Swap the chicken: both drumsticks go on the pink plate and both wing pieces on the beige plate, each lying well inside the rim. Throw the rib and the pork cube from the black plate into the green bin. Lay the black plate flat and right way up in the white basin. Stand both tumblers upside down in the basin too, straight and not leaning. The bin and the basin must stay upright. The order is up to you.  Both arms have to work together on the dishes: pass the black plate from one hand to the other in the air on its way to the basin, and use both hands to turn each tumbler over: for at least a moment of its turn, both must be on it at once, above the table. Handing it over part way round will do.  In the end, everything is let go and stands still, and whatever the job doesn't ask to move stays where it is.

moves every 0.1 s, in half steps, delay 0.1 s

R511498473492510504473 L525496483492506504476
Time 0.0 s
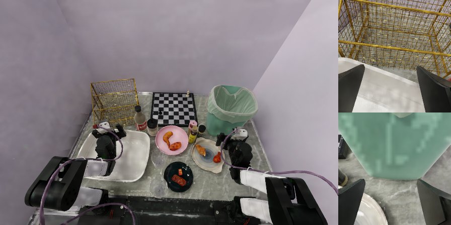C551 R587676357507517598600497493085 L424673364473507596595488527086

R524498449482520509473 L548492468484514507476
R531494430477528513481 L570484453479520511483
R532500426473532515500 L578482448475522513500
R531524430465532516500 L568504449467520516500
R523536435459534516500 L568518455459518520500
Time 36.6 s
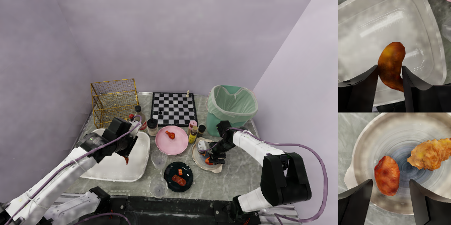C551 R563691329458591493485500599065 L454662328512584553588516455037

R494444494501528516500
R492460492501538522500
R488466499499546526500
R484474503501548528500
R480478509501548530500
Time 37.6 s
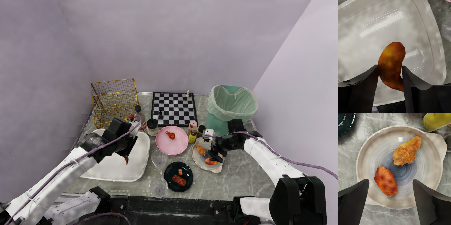C551 R558680332440578519528497596071 L454662328512584553588516455037

R483482529507536522500
R485482529507534522500
R485486525507534522500
R485486525509534522500
R483482529511534521500
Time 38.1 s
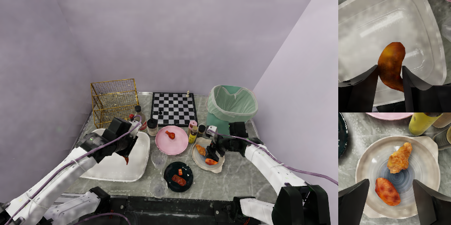C551 R556679336437570533547500589071 L454662328512584553588516455037

R487484527511530519500
R489482523511522514500
R493484518508514508500
R495486514508508504500
R496490510506506502500
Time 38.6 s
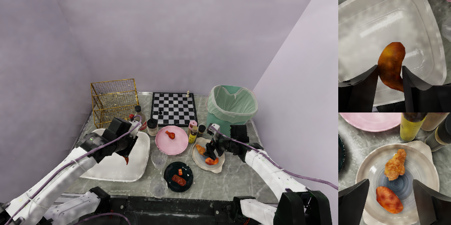C551 R555678338436564543558503582071 L454662328512584553588516455037

R496490508506504502500
R496494506506504500500
R498496502
hold
hold
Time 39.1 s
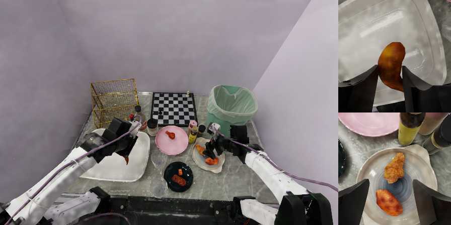C551 R554677339436562545559502581071 L454662328512584553588516455037

R504502502
hold
hold
hold
R492522506
R483542515
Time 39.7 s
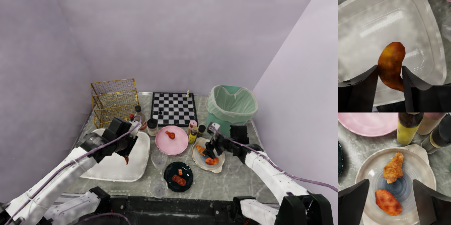C551 R554677339437562546560501580071 L454662328512584553588516455037

R477560519
R477562521
R485540521
R491528522506502502500
R495522518506502502500
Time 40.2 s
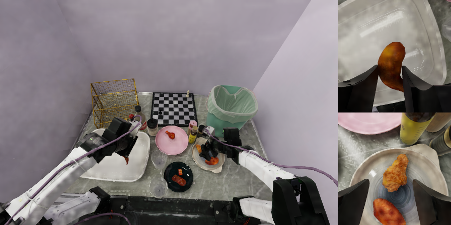C551 R551687341437564544559502581071 L454662328512584553588516455037

R497528512
R496528506
R496522506
R496520506
R496520504
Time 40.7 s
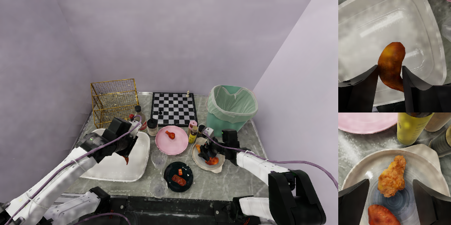C551 R551691342437563546560501580071 L454662328512584553588516455037

R496524502
R496522502
R496516502
R496508502
R496504502
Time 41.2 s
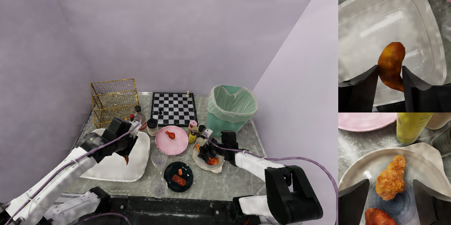C551 R551694342437563546560501580071 L454662328512584553588516455037

R498506500
R498506498
R498506498
R498504498498498500460
R498504498498500500460
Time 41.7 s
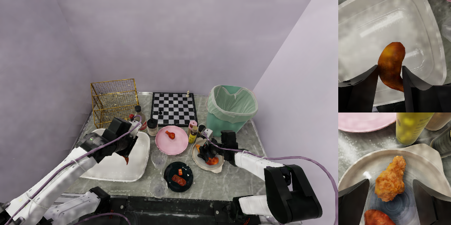C551 R551694343437563546560501580065 L454662328512584553588516455037

R500502498500500500460
R500500500500500500460
R500500500500500500460
R500500500500500500460
hold
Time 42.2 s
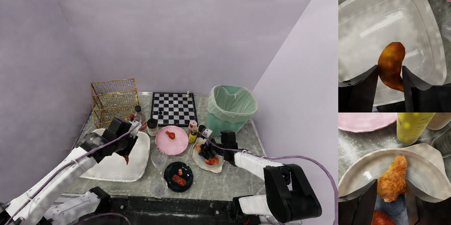C551 R551695342437563546560501580042 L454662328512584553588516455037

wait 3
R502472498500500500506
R506444498
R491412488
R475382485
R449398478
R432434465
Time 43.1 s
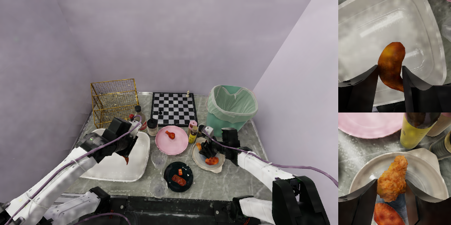C551 R548684341437562546559500581042 L454662328512584553588516455036

R434472461494504498500
R435484473494508498500
R433482487498510500500
R434476497502512502500
R427474522504512504500
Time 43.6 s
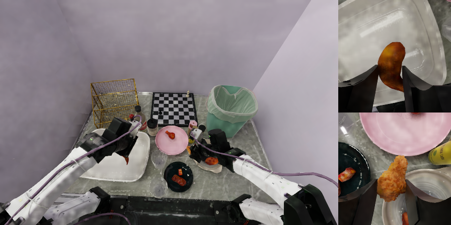C551 R533681332436565541555502584042 L454662328512584553588516455036

R420472546508512504500
R421466562510512506500
R422462576512512507500
R424462584514510509500
R428464586512508507500
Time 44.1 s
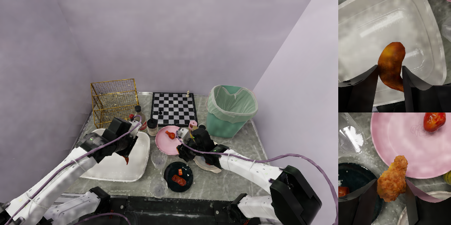C551 R520683335438568540556503582042 L454662328512584553588516455036

R430478581512506507500
R435488573512506507500
R449488559512504509500
R464496546512504507500
R476494537512504509500
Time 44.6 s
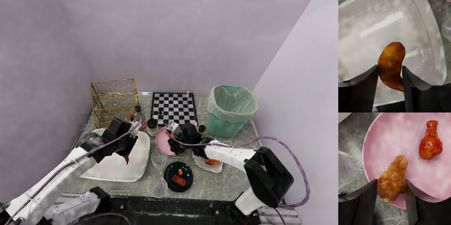C551 R510688344439568541558503581042 L454662328512584553588516455036

R478494535514504509500
R479498531512502509500
R485498525510502508500
R491500518508502506500
R495502512508502504500
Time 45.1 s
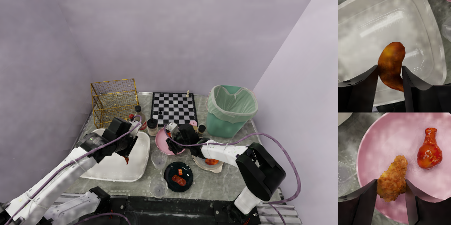C551 R507691347438566543558502581042 L454662328512584553588516455036

R495504512506502504500
R495508512506502504500
R495508512506502504500
R497504512506502504500
R497496512506502504500
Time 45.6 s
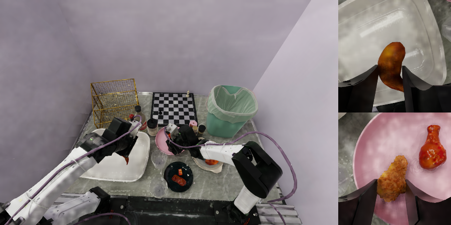C551 R507694347438565543558502581042 L454662328512584553588516455036

R495492512506502504500
R496490510506502504500
R496492510504502502500
R496492510504502502514
R496492510504502502514
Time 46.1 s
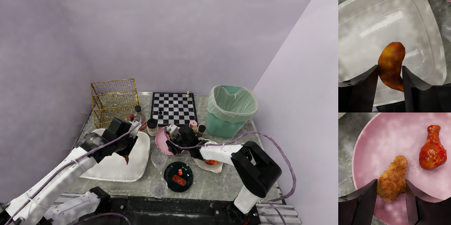C551 R507694347437565544558501581043 L454662328512584553588516455036

R496492508504502502512
R498494506
R498496504
hold
hold
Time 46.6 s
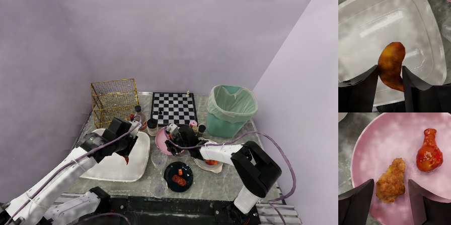C551 R507694348437563546559500581055 L454662328512584553588516455036

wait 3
R500470500
R500444500
R513420481498498498500
R528398463498498498500
R545412438498496496500
R554442423496496492500
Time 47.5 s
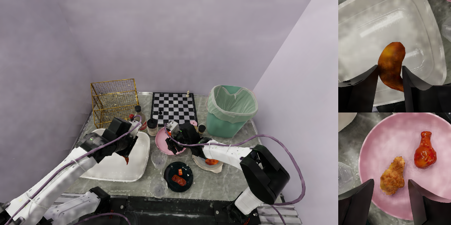C551 R508684347438564545559500581055 L454662328512584553588516455036

R556480419491494488500
R564514407485494483500
R567524401485494481500
R562518407487494483500
R553512405491494484500
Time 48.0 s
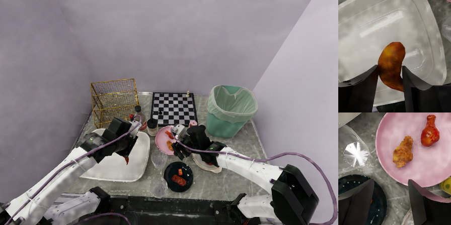C551 R516677334438566543557501582055 L454662328512584553588516455036

R547512404491494486500
R546520406489496485500
R543524402487496485500
R538524408487500485500
R536528412489500485500
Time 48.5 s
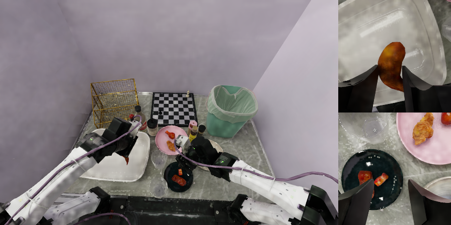C551 R520676318439570538553500585055 L454662328512584553588516455036

R534528422489502485500
R535528436491504486500
R534526448491506486500
R532526456491506486500
R529522469493506488500
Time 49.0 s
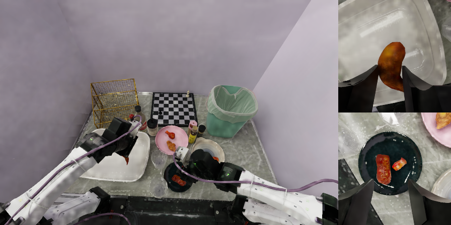C551 R522677305441573534550500586055 L454662328512584553588516455036

R527522473494504490500
R527520477496504490500
R527520475496504492500
R525520473496502490500
R525520473496502490500
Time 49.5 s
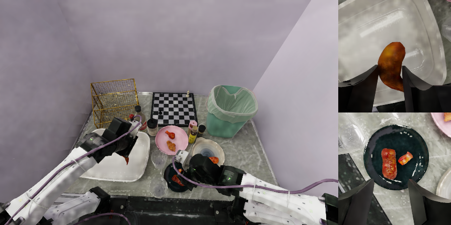C551 R522677301443575533551501586055 L454662328512584553588516455036

R525520481496502490500
R525518487498504492500
R524518493498504492500
R524516493498504494500
R522518493498502494500
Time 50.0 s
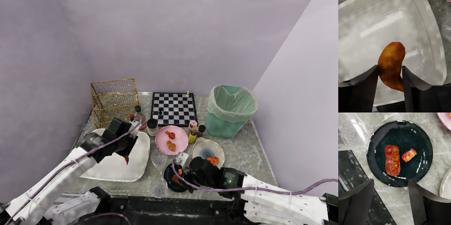C551 R523677299443576533551501586055 L454662328512584553588516455036

R522518493498502492500
R520516495498502494500
R512510497
R506504500
hold
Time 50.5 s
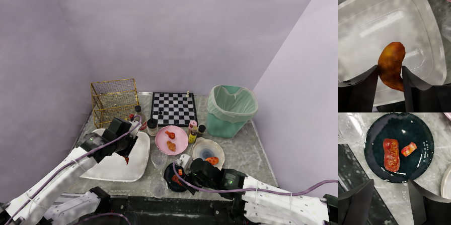C551 R525680298446578532552501586055 L454662328512584553588516455036

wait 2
R487516515
R475534525
R465550532
R460552534
R461532528504496508500
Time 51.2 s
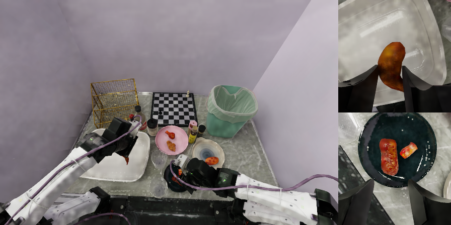C551 R525686299449580531553500585055 L454662328512584553588516455036

R463520520506496510500
R471516511506494510500
R478522505504494508500
R484522505504496506500
R484518503504496506500
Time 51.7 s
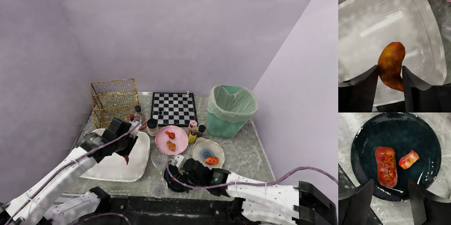C551 R522692301449580532554501584055 L454662328512584553588516455036

R482514503504496506500
R482514501504496506500
R484516501504496504500
R486516499504496504500
R486510501502496504500
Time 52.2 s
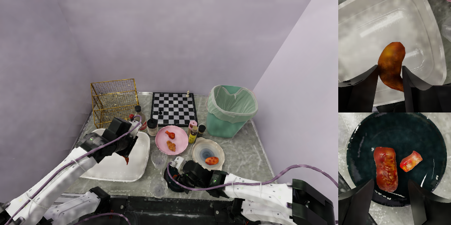C551 R522696301448579532553500585055 L454662328512584553588516455036

R486504501502496504500
R484500501502496504500
R486498501
R488500501
R488500501
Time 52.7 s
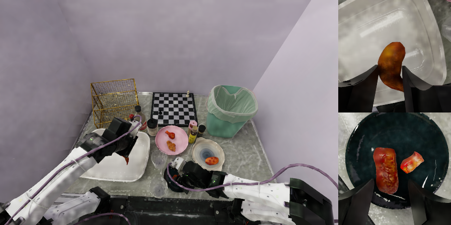C551 R521697301448579533553500585055 L454662328512584553588516455036

R490500500
R492500498
R494498498
R496498498
hold
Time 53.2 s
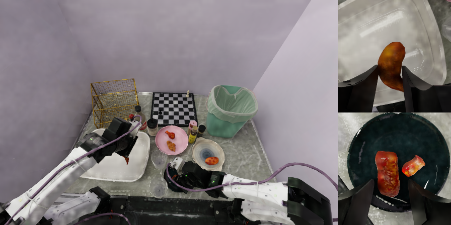C551 R520697301446578533553500585055 L454662328512584553588516455036

R500500498500498500460
R500500498500498500460
R500500498500498500460
R500500500500500500465
R500500500500500500465
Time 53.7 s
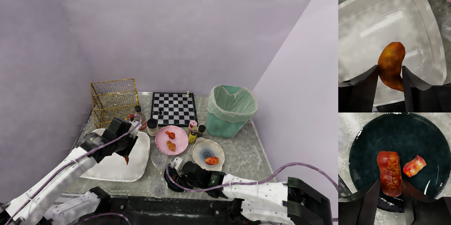C551 R520697301446578533552500585035 L454662328512584553588516455036

R500500500500500500465
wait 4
R500470502500500500506
R498442504
R505414512500502500500
R505390522502504502500
R513394525502506500500
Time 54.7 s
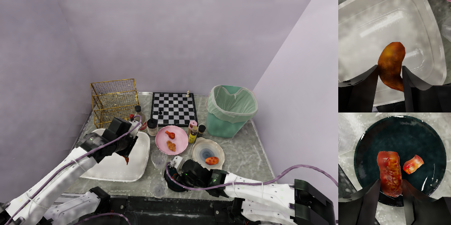C551 R519690301446578532551500586035 L454662328512584553588516455036

R534412534502512494500
R552428542500516490500
R560436545500518490500
R561430551502518492500
R556426549504516494500
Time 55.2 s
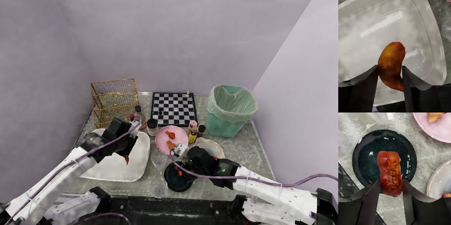C551 R524676309449578538558498581035 L454662328512584553588516455036

R554424549504514496500
R554424549504516496500 L520500503500502500500
R556424549504516496500 L540500506500506500500
R554426545504514496500 L557498509500510500500
R554428547502514496500 L573492517502510498500
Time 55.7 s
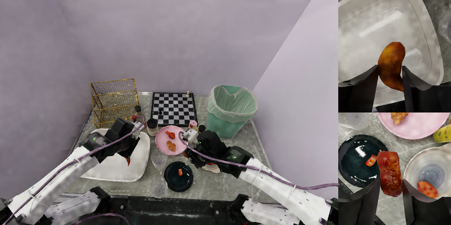C551 R533663320456577546567495574035 L457664327513585550586516451036

R554434547502514494500 L583482526508510496500
R554438547500514494500 L588478530510508494500
R554438545500516494500 L592480530510508494500
R556436547500516494500 L592480532510508494500
R554436545502516494500 L590480530510508494500
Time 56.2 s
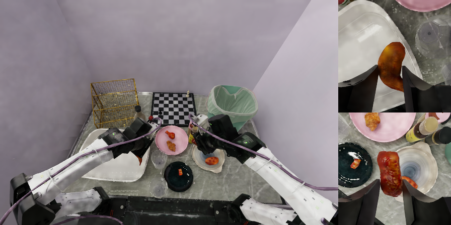C551 R542651331463577552574491566035 L473664329519586547580515442036

R554436545502516494500 L592484530510510494500
R556436545502516494500 L592486530508510494500
R556438545500516496500 L591486528508510494500
R558438547502516496500 L593488528508512494500
R558438545500516496500 L595490525508512494500
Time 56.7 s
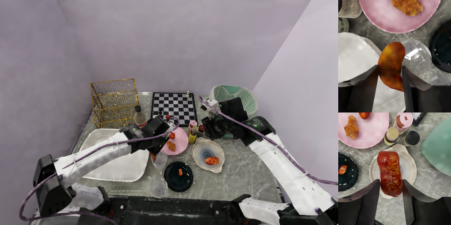C551 R551640342471576558581488558035 L489665332524586546574515434036

R556440543500514496500 L595492525508512492500
R556440545502516496500 L597496525508514494500
R558442545502516496500 L597498523508516494500
R558444541500516496500 L597498523506516494500
R562450547500518494500 L597502521506518492500
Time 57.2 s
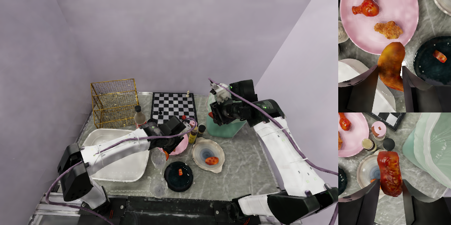C551 R560629354478575562586485549035 L506667335529585544568515428036

R567458551500520494500 L599504521506518492500
R566468549500520494500 L597506517506520494500
R573482551500520494500 L601508517506520494500
R575492554502522494500 L601510517504522492500
R575496554504522494500 L597512515504520492500
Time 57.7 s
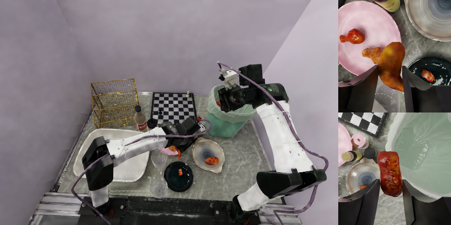C551 R570624366486575565590483540035 L523671339533584542561515422036

R575506556504522494500 L597514515504522492500
R573508561508522494500 L599514513504522494500
R569508563510522494500 L597514511504522494500
R565504563514520493500 L599516511504522494500
R561502561514518493500 L595518509504522494500
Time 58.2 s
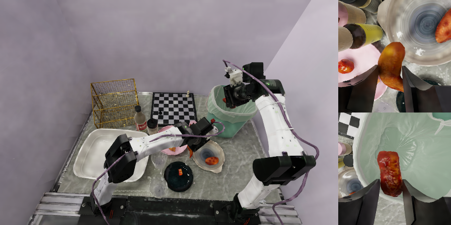C551 R581630376495577564593481530035 L540677342539583539552514416036

R559496557514518495500 L591518510502522494500
R557496551514518495500 L582530506502522496500
R550494548512516495500 L572538503500520498500
R542486536512514495500 L552534499500518500500
R533478526512510495526 L534536494500512500500
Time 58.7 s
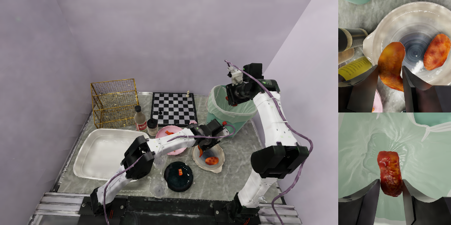C551 R587635385500576565595479524035 L555684346545582536544514411036

R527474517512510497526 L518532493500510500500
R525472511512508497520 L516528495500506498500
R524474507510508498500 L516534495500506496500
R524476505508508498500 L512536493
R524478503508508498500 L508540492
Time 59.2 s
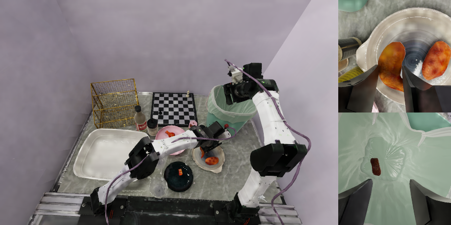C551 R588635387501574567595478522061 L558688346547582534541514410036

R522478503506508498500 L508532494
R512482501506506500500 L508530494
R504484500 L508532494
R500496498 L508534494
R498498496 L506530494
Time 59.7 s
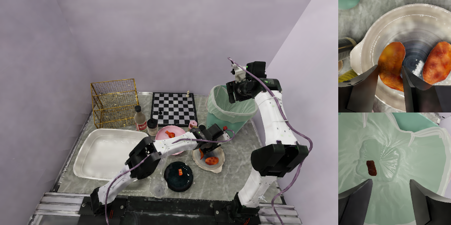C551 R591632388505572569595476519061 L558692346547582534541514410036

R498500496 L506526494
R498498496 L506520494
R498500496 L506516494
L506514494
L504514494500504502515
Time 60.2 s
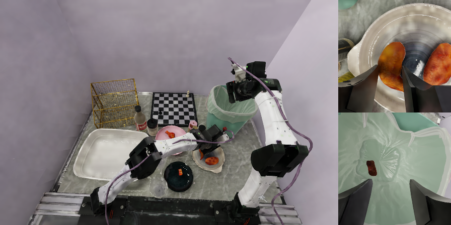C551 R591632388505572569595476518061 L559694346547581534541514410036

L504514492500504502515
L502512494500502502512
L500508494
L500504498
hold
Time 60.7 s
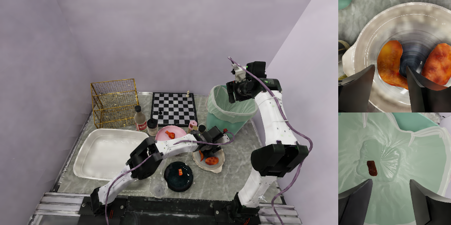C551 R591632388505572569596477518061 L559696345547582533540514409051

hold
hold
hold
hold
hold
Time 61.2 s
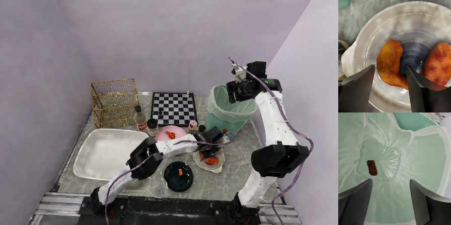C551 R591632387505572569596477518061 L559696345547582533540514409051

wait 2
L498470502
L498442502
L480420499
L464404496500496498500
L452414492
L430408491500494498500
L418408492504490494500
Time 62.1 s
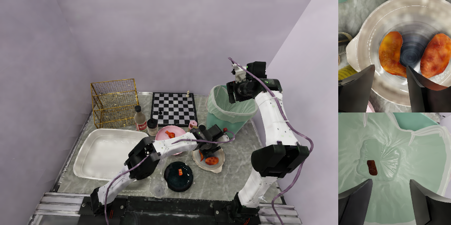C551 R591632387505572569596477518061 L556691343545584532539514409051

L409420490504490494500
R487492485498500500500 L410424500506488490500
R472486469496500502500 L414426510507486488500
R466480458 L418432512507486488500
R453472438492502502500 L420432510507486488500
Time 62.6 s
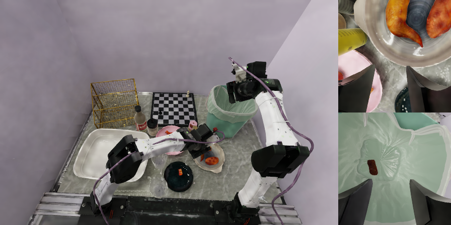C551 R591631386504572569596477518061 L539684338541585532541514410051

R440470427490502502500 L420434508507486488500
R440472423488504503500 L418438506507486488500
R440478419488506503500 L414440504508484490500
R442480417488508503500 L412442504508484490500
R444482417488510503500 L414446502506484490500
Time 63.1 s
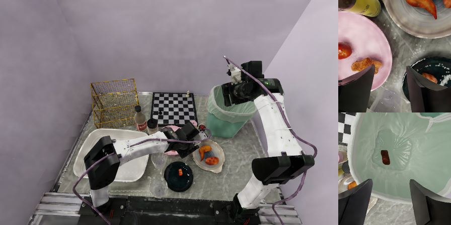C551 R580626375502575566596480519061 L523679336541584535546514412051

R444498415488510503484 L410448502506484492500
R446514415486510503484 L408452500506486492500
R450528418484510503489 L410456496506486494500
R450538424484510501500 L406460493504488496500
R453546430486510501500 L405464491504488496500
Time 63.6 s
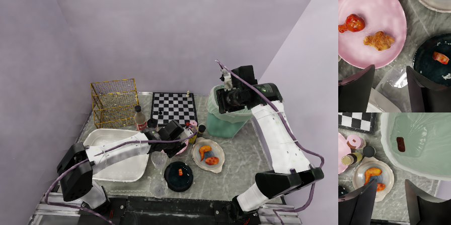C551 R568625361500578563597485518045 L508673335540583539553514416051

R455552434486510501500 L401470489502488498500
R455552438490510500500 L399474485500490500500
R455550446494512502500 L401474483500492500500
R454548450496510502500 L403478483498492500500
R454548454496510502500 L401482479498492500500
